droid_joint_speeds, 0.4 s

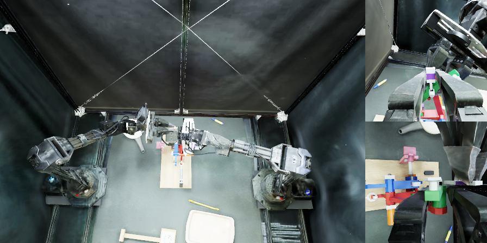R joints -17 6 -3 -16 50 -16, 195 15 251, 38 50 -78, 90 -1 43, 20. L joints 44 -3 35 61 -53 -61, 206 39 293, 0 -100 0, -97 0 23, 13. Camera -218 11 1249, 43 -1 -90, 2 -100 2

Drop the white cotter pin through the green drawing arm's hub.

[0.00, 0.00, 0.00, 0.00, 0.00, 0.00, 1.00, -0.01, 0.00, 0.01, -0.02, 0.00, 0.02, 1.00]
